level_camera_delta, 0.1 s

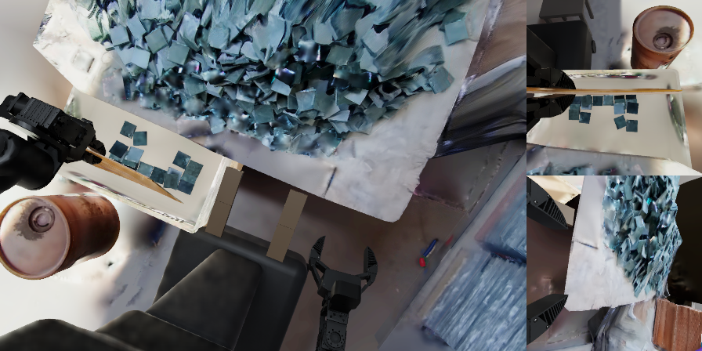R 116 818 -131, 20 58 79, 97 -3 -23, 94. L -484 800 64, -10 97 -24, 38 26 89, 6. Camera 938, -9 100 2, 100 9 0

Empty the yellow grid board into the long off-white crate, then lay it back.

L494495485508499497494
